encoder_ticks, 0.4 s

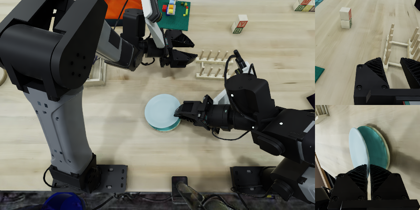R joints 40 65 16 6 -22 68, 179 0 53, 26 73 -63, -19 -60 -78, 4. L joints -18 122 56 39 61 23, 392 -48 78, 16 -96 -22, -99 -17 3, 38. Camera 22 57 530, 36 1 -93, 1 -100 -1
2506,2788,2229,2118,1793,2824,4,1847,3432,2683,2494,2738,2304,38

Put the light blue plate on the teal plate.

2514,2813,2218,2156,1806,2833,0,1847,3432,2683,2494,2738,2304,38
